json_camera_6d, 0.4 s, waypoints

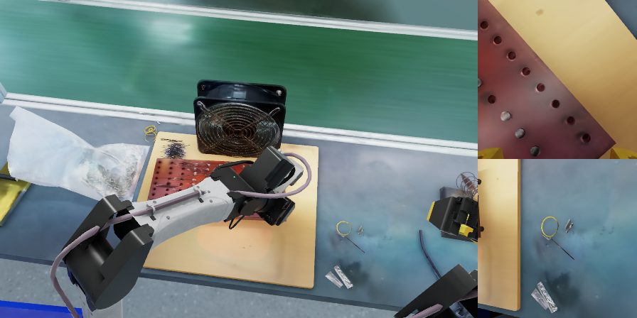R 391 117 810, -39 -2 92, 85 38 37, 94. L 78 90 979, 36 13 93, 74 57 -36, 47. Camera 968, 0 -55 -84
{"right": {"position": [0.391, 0.117, 0.810], "rotation": [0.358, -0.925, 0.129, 0.848, 0.380, 0.370], "gripper": 0.094}, "left": {"position": [0.078, 0.090, 0.979], "rotation": [0.576, -0.810, -0.112, 0.736, 0.573, -0.360], "gripper": 0.047}}

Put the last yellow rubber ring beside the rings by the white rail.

{"right": {"position": [0.391, 0.117, 0.810], "rotation": [0.358, -0.925, 0.128, 0.848, 0.379, 0.370], "gripper": 0.094}, "left": {"position": [0.189, 0.129, 0.980], "rotation": [0.629, -0.764, -0.141, 0.665, 0.624, -0.411], "gripper": 0.048}}
